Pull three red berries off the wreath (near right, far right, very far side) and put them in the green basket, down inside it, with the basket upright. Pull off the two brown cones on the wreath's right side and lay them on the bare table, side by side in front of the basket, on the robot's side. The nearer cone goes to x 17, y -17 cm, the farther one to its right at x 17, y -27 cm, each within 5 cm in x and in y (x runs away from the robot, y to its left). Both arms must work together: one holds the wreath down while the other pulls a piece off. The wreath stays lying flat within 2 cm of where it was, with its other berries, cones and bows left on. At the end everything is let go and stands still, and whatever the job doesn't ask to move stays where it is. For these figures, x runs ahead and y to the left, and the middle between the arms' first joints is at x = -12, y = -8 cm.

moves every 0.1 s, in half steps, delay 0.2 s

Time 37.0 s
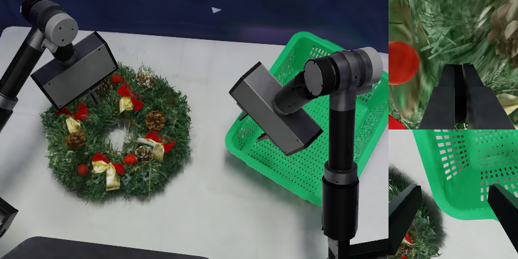C568 R527709335480596517567526430046e566703269 L449737361516598487577496563000e397700301

R496496498
hold
hold
R476502501e496498502
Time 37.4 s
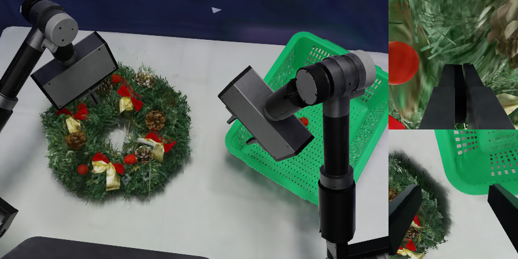C568 R525707334479596518566528431046e565702270 L449737361516598487577496563000e397700301

R418512504500498502500e483492510
R357524501e470484518
R327536487e462478523
R327548473e462476523
R361550471500500496500e468478520
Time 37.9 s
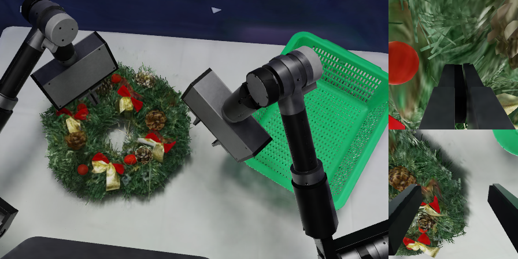C568 R494714333478596518566528430046e560699273 L449737361516598487577496563000e397700301

R417534478e480484515
R469512490e493494507
R494502499
hold
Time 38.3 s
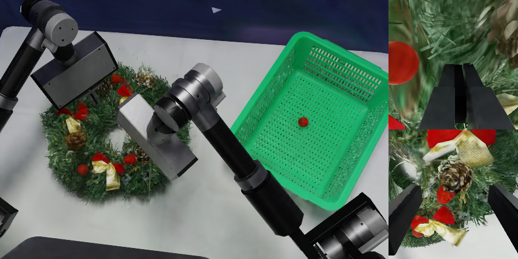C568 R479719329480596518567527431046e556697275 L449737361516598487577496563000e397700301

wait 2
R498512500
R494524501
R492526501
R494526501e522500513
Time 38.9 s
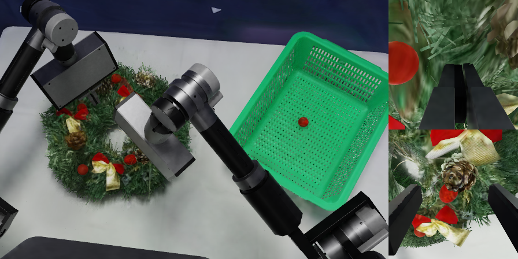C568 R478722330479596518566527430046e557697276 L449737361516598487577496563000e397700301

R496526500e526498519
R499526508
R495528507
R495528505
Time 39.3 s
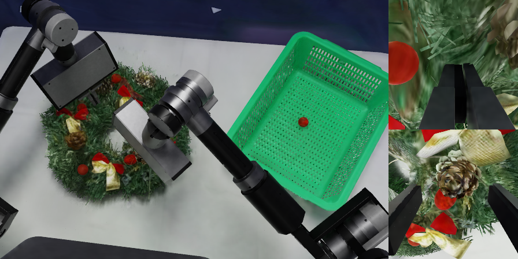C568 R476727330479596518566527430046e560697277 L449737361516598487577496563000e397700301

R497528504e515498510
R497524504e518496516
R500512504502500500460
R502504500500500500460
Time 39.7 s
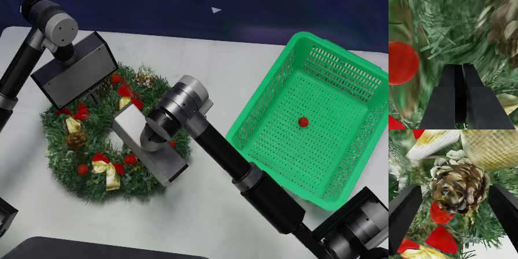C568 R475732331479596518566527430046e561697277 L449737361516598487577496563000e397700301

R500500500500500500465
R498500500500500500465
R500500500500498500465
R500486496
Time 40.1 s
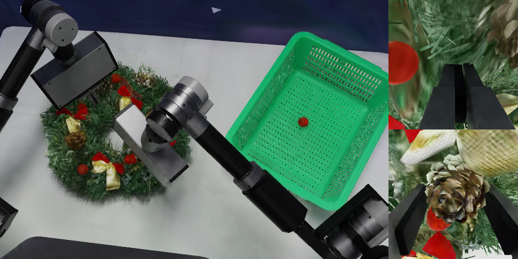C568 R476733331479596518566527430036e562697278 L449737361516598487577496563000e397700301

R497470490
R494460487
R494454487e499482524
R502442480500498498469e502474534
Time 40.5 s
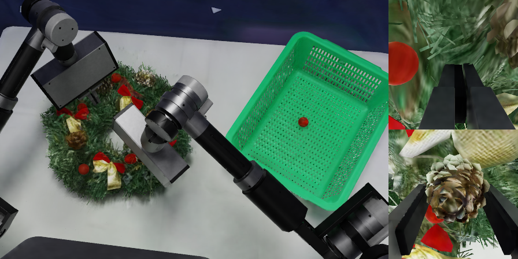C568 R476727329480596517567526430022e561695280 L450737362516598487577495563000e397700301

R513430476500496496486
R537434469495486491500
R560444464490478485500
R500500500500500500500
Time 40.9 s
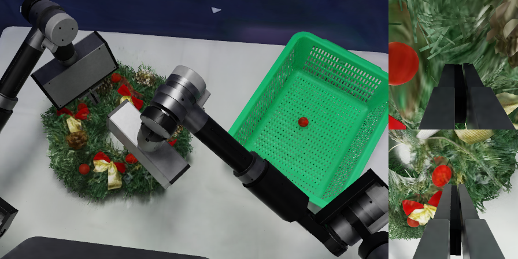C568 R479716323483597514572522434000e561692284 L450737362516598487577495563000e397700301

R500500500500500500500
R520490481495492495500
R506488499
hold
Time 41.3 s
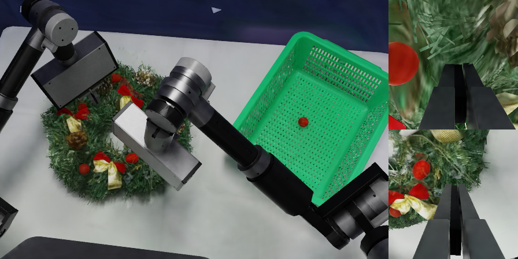C568 R483712321485598511575519437000e562690286 L450737362516598487577495563000e397700301

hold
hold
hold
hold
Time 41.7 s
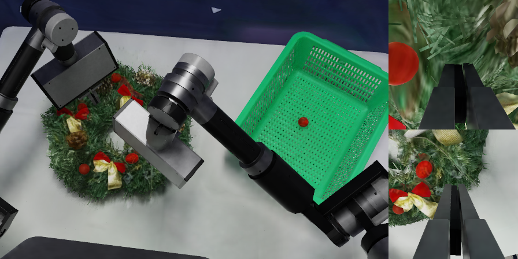C568 R483712321485598511575519437000e562689287 L450737362516598487577495563000e397700301

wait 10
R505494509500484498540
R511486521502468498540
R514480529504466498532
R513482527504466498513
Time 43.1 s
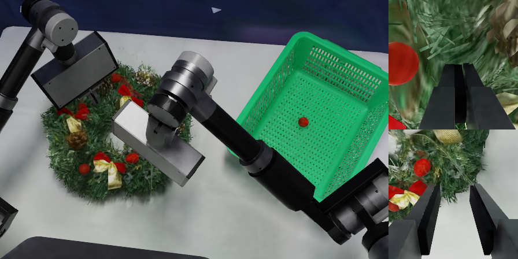C568 R484711322485598510583518447040e563688289 L450737362516598487577495563000e397700301

R511480527504464498500
R513480527503464496500
R513482527503464496500
R511482527502466498500
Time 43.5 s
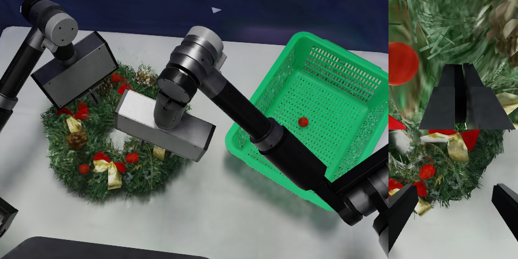C568 R486707328484598508594517472052e567682295 L450737362516598487577495563000e397700301

R508490517502482500500
R503496506
Re493504495
hold
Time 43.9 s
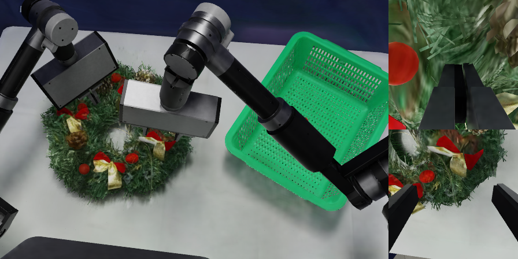C568 R488705332484598507598517487052e569679299 L450737362516598487577495563000e397700301

hold
hold
hold
hold
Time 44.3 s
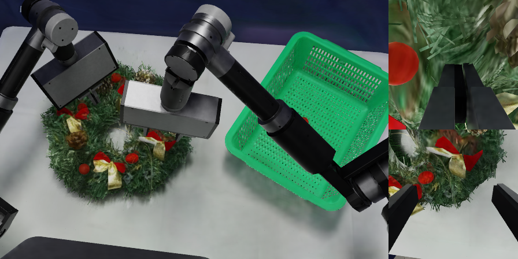C568 R488705332484598507598517487052e569679299 L450737362516598487577495563000e397700301

R500502502500498500500e498500500
R501504508500492498500e496502498
R502506514502486498500e493504495
R502510520502482500500e493510491
R503514524502476500500e492512487
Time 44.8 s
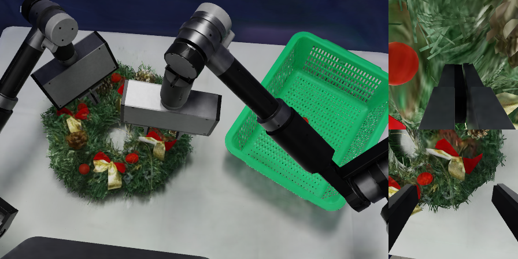C568 R488706333485599507598516493052e568680298 L450737362516598487577495563000e397700301

R505518528504472500500e490512487
R507522527504470500500e490514485
R509526527502468498500e488514483
R511530527502466498500e486514484
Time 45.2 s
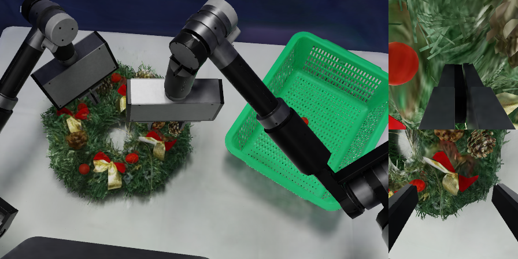C568 R490709339484599506598515514052e566682295 L450737362516598487577495563000e397700301

R513532525502466498500e488514483
R514532518502468496500e488512483
R514530516500470496500e488510485
R514528512500474498500e490510487
